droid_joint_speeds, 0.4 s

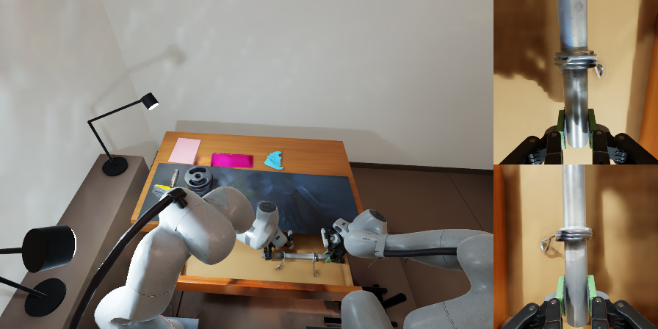R joints 103 -41 -130 -145 -38 149 -82, 364 -344 -38, -16 34 -93, 99 3 -16, 28. L joints -31 33 -12 -128 -11 156 59, 357 -63 -44, -18 -10 -98, -98 -2 19, 28. Camera -64 44 1097, 65 2 -76, 6 -100 3

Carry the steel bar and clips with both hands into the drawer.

[0.10, -0.09, -0.07, 0.10, -0.03, -0.01, 0.02, 1.00, 0.01, 0.09, 0.02, 0.09, 0.02, 0.00, 0.02, 1.00]
